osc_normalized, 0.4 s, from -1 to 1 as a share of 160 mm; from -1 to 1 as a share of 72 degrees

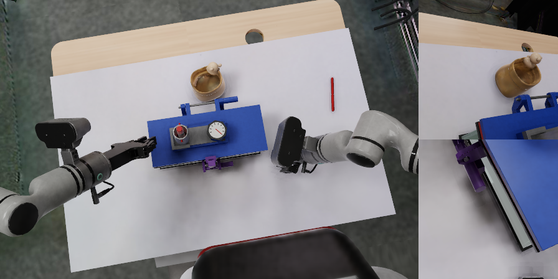R 255 -170 28, 11 24 -97, 92 -40 0, 48. L 319 140 165, 36 -57 -74, -26 -82 51, 20. Camera 155 35 984, 18 -3 -98, -17 -98 0

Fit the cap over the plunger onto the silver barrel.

[-0.002, -0.001, -0.001, 0.001, -0.001, 0.000, 0.92, 0.000, 0.000, 0.000, 0.000, 0.000, 0.000, 0.39]
